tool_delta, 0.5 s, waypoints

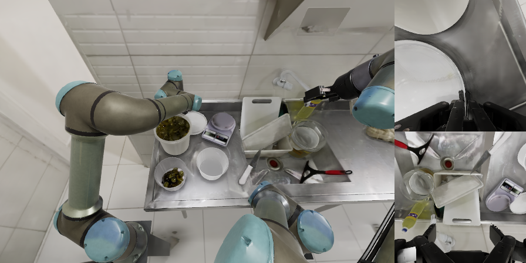R 429 400 443, -1 86 50, -100 2 -5, 88. L -110 807 726, 0 100 -1, -91 0 41, 4. Camera 828, 0 80 60, 100 0 0

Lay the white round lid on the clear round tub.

L487465302500500500496
